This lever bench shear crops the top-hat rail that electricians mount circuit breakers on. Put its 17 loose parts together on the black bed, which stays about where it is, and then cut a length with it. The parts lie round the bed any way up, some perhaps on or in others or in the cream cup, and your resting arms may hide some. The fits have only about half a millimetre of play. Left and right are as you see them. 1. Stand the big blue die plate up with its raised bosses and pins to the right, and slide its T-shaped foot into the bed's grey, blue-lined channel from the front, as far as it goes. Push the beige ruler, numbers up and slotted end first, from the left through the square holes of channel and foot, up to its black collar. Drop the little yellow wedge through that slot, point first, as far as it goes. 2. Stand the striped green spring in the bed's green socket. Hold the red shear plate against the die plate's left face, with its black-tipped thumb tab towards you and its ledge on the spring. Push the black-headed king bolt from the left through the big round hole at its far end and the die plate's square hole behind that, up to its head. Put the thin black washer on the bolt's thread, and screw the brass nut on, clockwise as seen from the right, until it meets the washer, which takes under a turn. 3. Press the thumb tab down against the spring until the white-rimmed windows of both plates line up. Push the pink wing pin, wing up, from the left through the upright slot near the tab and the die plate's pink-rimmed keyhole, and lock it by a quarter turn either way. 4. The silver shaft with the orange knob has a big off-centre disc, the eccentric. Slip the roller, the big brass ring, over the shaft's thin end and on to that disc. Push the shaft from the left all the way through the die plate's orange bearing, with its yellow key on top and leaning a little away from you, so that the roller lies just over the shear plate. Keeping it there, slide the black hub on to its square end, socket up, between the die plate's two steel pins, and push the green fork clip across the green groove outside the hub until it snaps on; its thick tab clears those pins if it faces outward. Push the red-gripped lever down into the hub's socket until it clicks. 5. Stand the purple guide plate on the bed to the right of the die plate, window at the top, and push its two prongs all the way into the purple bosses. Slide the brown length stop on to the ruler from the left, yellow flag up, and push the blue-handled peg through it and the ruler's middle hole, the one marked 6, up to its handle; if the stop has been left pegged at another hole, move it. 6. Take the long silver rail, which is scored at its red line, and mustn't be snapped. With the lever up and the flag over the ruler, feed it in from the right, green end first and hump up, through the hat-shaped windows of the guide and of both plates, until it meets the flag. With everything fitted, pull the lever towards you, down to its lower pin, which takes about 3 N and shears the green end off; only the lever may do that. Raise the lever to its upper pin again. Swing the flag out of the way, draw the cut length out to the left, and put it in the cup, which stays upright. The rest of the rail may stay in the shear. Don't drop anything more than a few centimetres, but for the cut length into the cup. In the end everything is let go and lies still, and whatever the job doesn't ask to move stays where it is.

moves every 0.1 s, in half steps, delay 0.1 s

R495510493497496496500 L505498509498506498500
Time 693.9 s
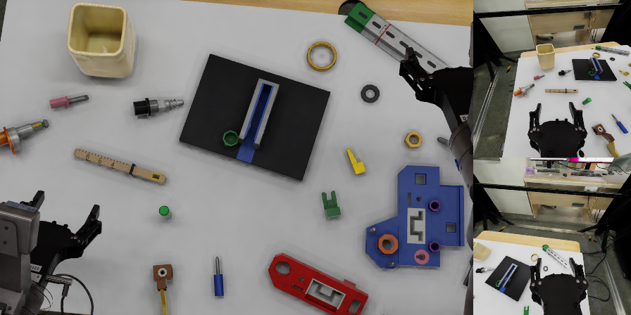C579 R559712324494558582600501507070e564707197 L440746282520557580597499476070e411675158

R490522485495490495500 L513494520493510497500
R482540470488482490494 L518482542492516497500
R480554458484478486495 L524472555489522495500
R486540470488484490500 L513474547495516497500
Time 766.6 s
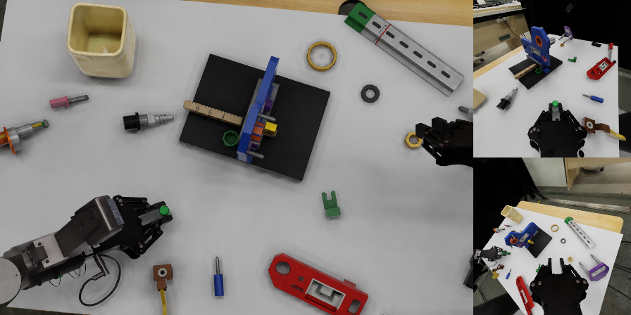C579 R558731305449570550586535538020e618661200 L472763281577550540545501411014e373669233

L505466507500502500490
L510460515500504500490
L525462535502510500490
L538470551502514500490
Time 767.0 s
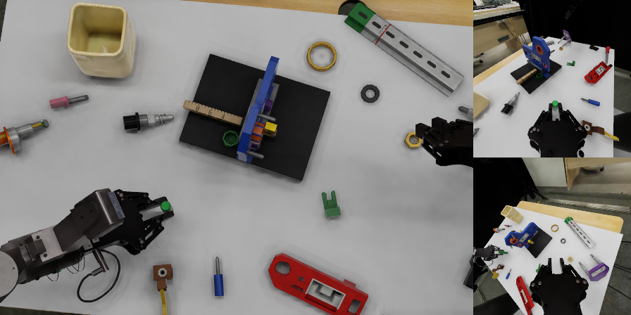C579 R558731305449570550586535538020e618661200 L475757284578550536542500409014e372667235

L543474559504512499490
L543480559504512499490
L545486558502514500490
L543486562502514502490
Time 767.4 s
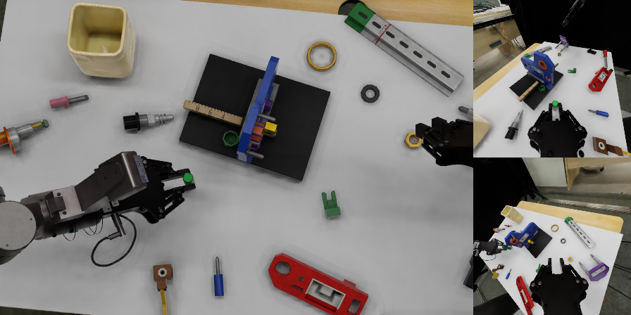C579 R558731305449570550586535538020e618661200 L483753294582550529532501405014e375669240

L528490542502508502490
L525496537500506500490e520520515
L527504533498508500490e525524517
L527500536500506498490
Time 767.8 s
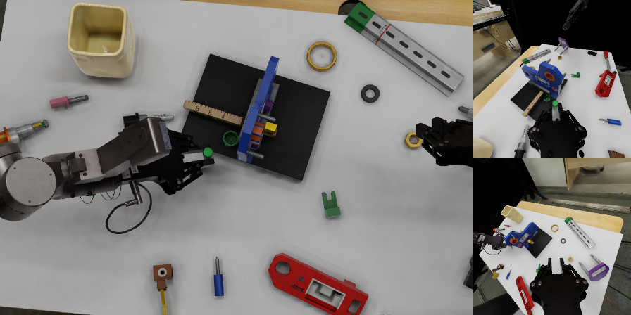C579 R558731305449570550586535538020e618661200 L490752302583551523526502404014e380673245

L520502529
L516500524500504500490
L510500513
L508504511
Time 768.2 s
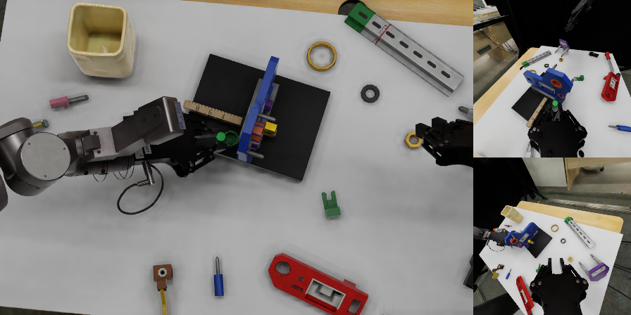C579 R558731305449570550586535538020e618661200 L493753307584550521523502403014e384675248

L507508509
L509508509498502500490
L509508509
L510508511500502500490
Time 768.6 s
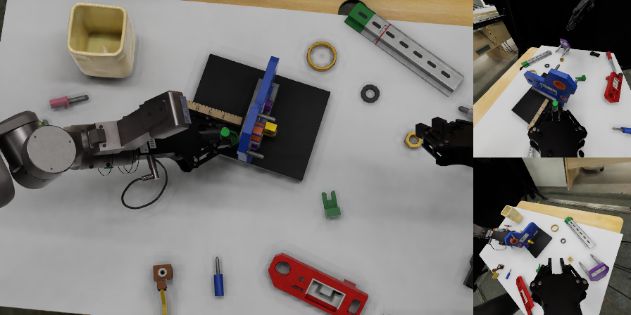C579 R558731305449570550586535538020e618661200 L494754308584551520523501403014e386677250

L509510509
L505506505
hold
hold
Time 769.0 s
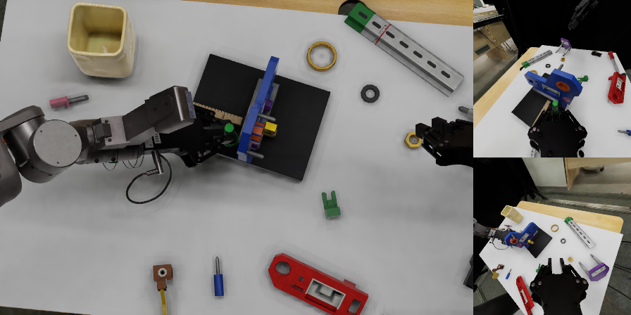C579 R558731305449570550586535538020e618661200 L495755310584551520522501403014e387678251

hold
L500504498500502498490
L500510498501502496490
L498514498
L499514496
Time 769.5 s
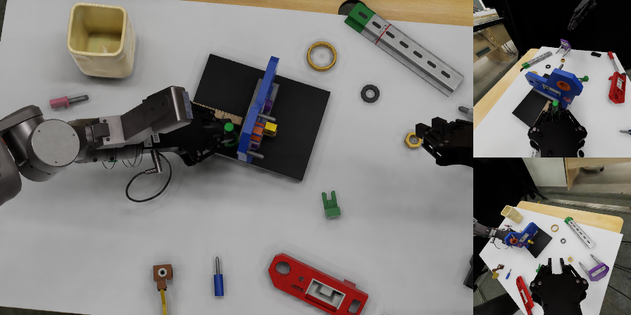C579 R558731305449570550586535538020e618661200 L495756310585549520522502402014e388678251

L499510496
L500508498
L499512496
L499514496
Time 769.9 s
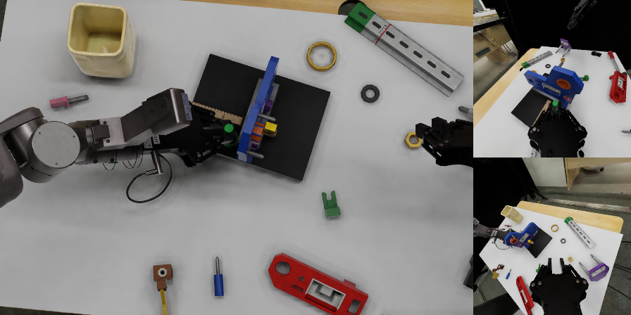C579 R558731305449570550586535538020e618661200 L495757310586548520521502402014e389679251

L500500500500500500490
L500500500
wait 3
L498498500
L498494500
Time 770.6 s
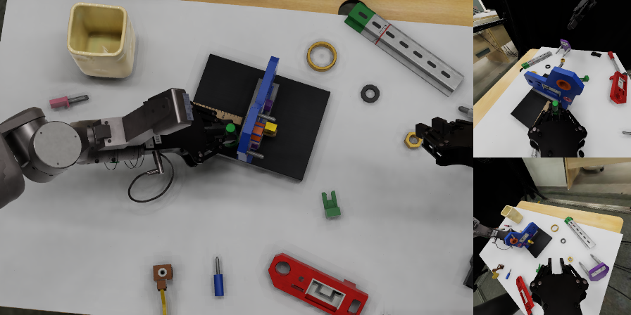C579 R558731305449570550586535538020e618661200 L496757310586548520521502402014e389679251

L500496500
hold
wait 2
L500502498500500498490
L497506496499500496490
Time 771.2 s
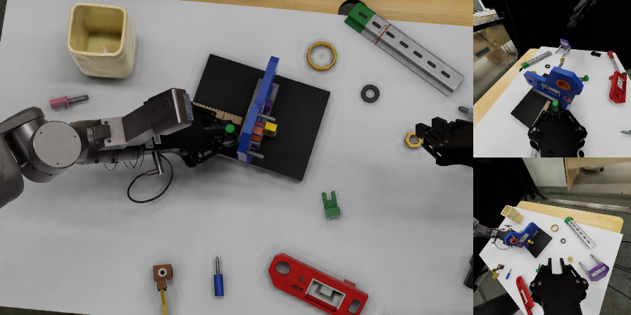C579 R558731305449570550586535538020e618661200 L496757310586548520521502402014e389679251

L497510496
L500510498
L500510500
L500500500
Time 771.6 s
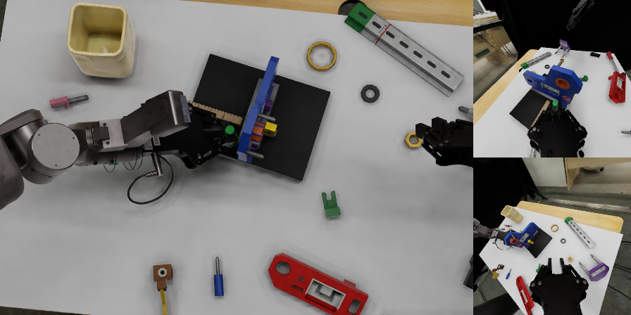C579 R558731305449570550586535538020e618661200 L496757309587546519521502402014e389680251

hold
hold
hold
hold
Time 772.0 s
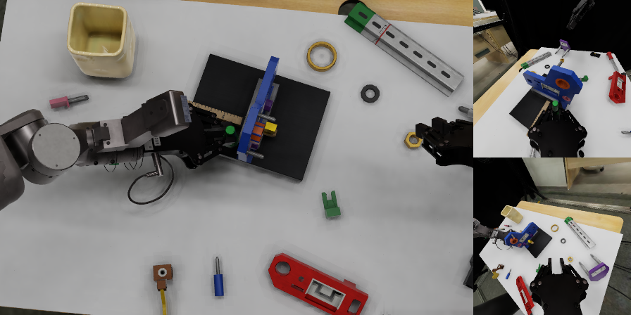C579 R558731305449570550586535538020e618661200 L496757309586547519521501402014e389680251

L498504498
L498506500
L500508500
L500512500
L500500500
L500500500500500500490
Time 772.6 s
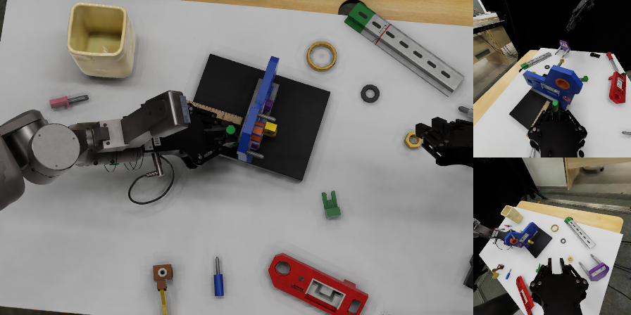C579 R558731305449570550586535538020e618661200 L496757309587546519521502402014e389680251

L500500498
L498500500
hold
hold
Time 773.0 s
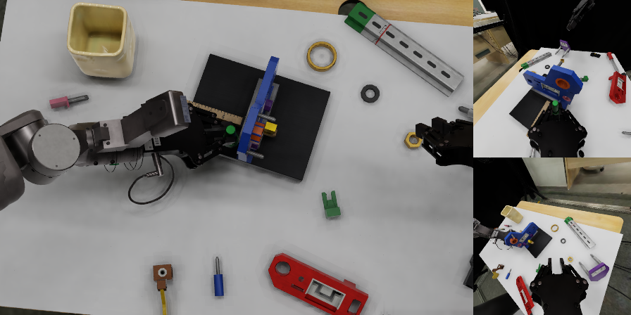C579 R558731305449570550586535538020e618661200 L496757309587546519521502402014e389680251

L500502498
L500506498
L500508500
L500510500
L500500500
hold
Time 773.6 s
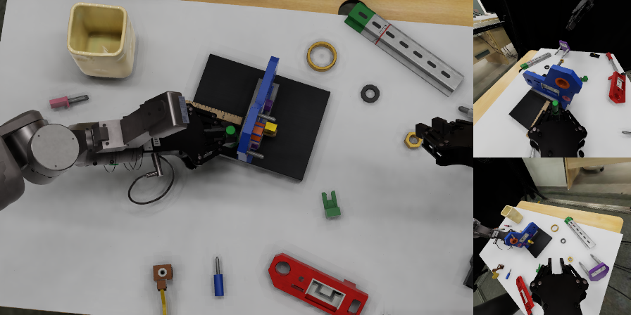C579 R558731305449570550586535538020e618661200 L496758309587546519521501402014e389680251

L500498500
hold
hold
hold
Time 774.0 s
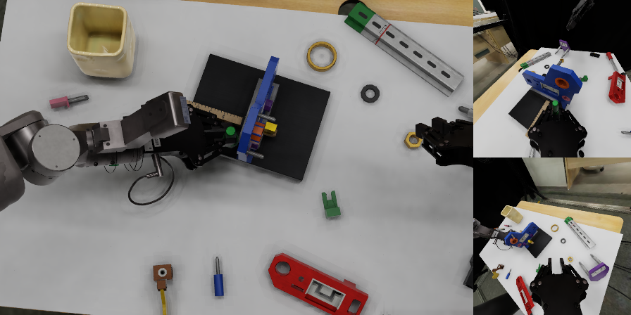C579 R558731305449570550586535538020e618661200 L496758309587546519521501402014e389680251

hold
L500502500
L500506500
L500508500
L500510500
L500500500
hold
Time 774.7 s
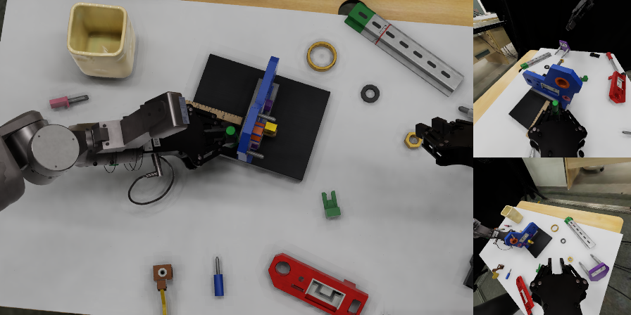C579 R558731305449570550586535538020e618661200 L496758309587546519521502402014e389680251

L500500498
L498498500
hold
hold
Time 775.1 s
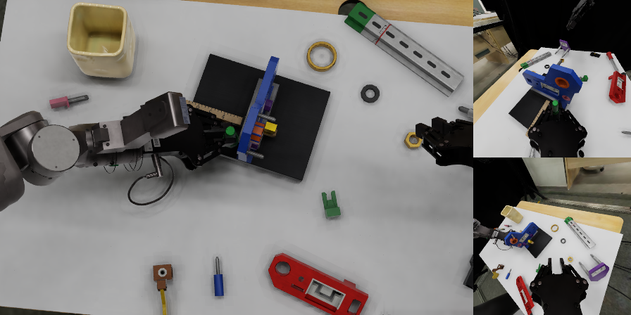C579 R558731305449570550586535538020e618661200 L496758309587546519521502402014e389680251

hold
L500504498
L500506498
L500508500
L500512500
L500514500
L500512500
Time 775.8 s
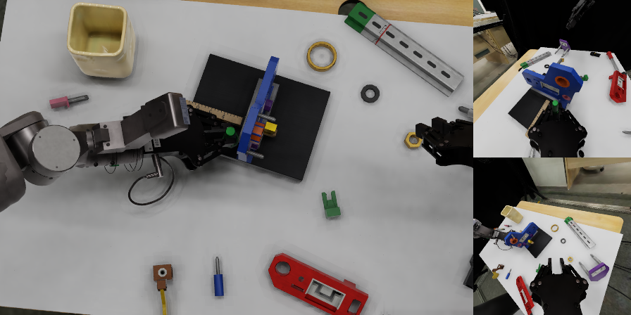C579 R558731305449570550586535538020e618661200 L496759309587546519521502402014e390680251

L500506500
hold
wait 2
R501510490501498494500
R501520480503496490500 L500500500
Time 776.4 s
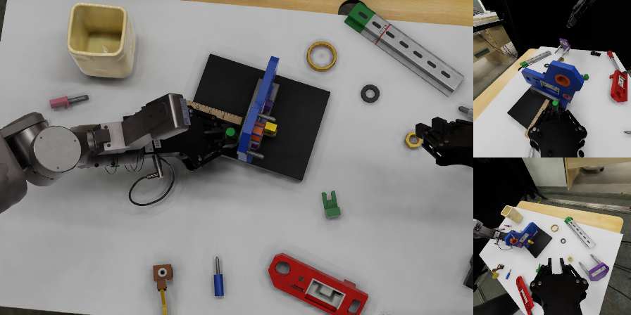C579 R559732305451571550586533539020e619659199 L496760309587546519521502402014e390681251

R498536456504492483500 L500500500500500498514
R500546441503488477500 L500500500500500498511
R496540444501490482500 L500500500500500500508
R496534444503490481500 L495494497
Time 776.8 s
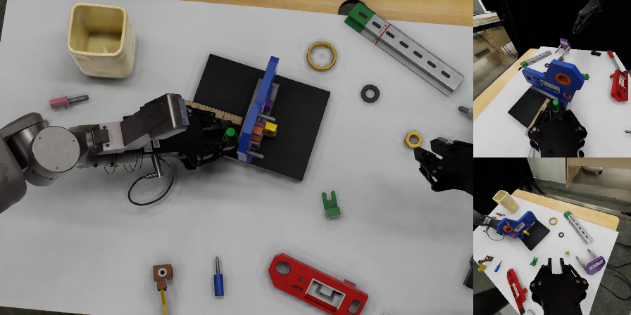C579 R559739297457575550587520545020e620655198 L495760309587546519521502402024e390681251

R497536434505486479500 L489492495
R494536432503486481500 L485492496
R494534430503484481500 L479488495
R491530426505482481500 L475482494
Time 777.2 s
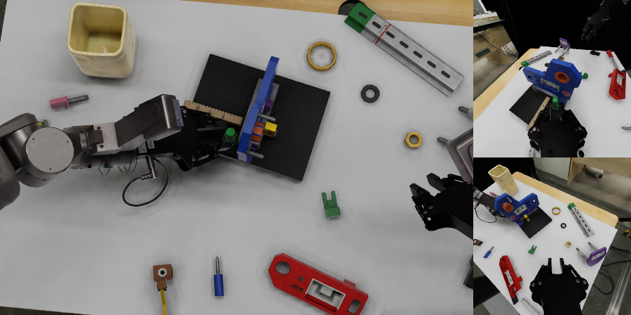C579 R559745285464578551584504554020e622648197 L493759309587546519521502402024e388679250

R490528429503484481500 L473484494
R488528427504484483500 L473484494501500510500
R486526427506482483500 L469486494503498522500
R487528425504482485500 L473480496505498523500
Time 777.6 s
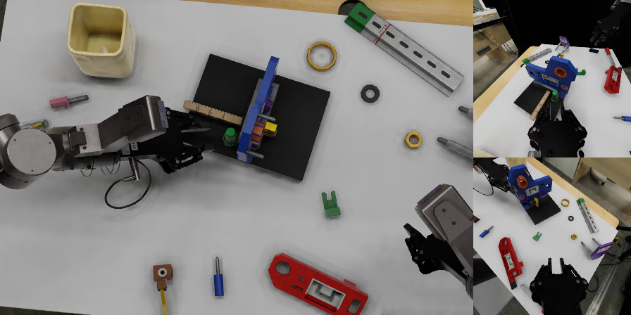C579 R557750272470580551576489563020e622643198 L486756308582553521522504403024e383674248

R483524426506482487500 L473480494505498523505
R485526423506482485500 L467482495503498524505
R483526424504482487500 L467484497503498524500
R481524426504482487500 L465486499505498523500
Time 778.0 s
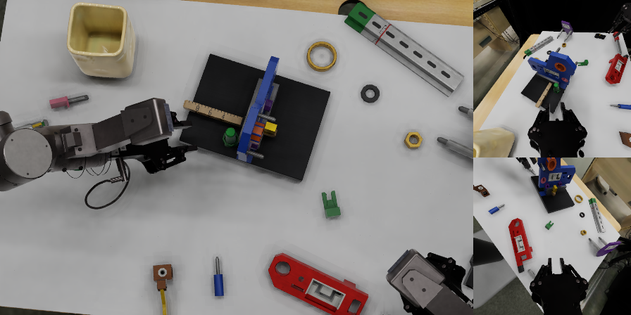C579 R555754258472580552565476572020e622642197 L479754307571566524523511403028e378668246

R479524424504480487500 L465486497505498523500
R477522426505480489500 L465488499505498523500
R477522426505480489500 L464488501506498525507
R477522424505478489500 L460490502504496530508
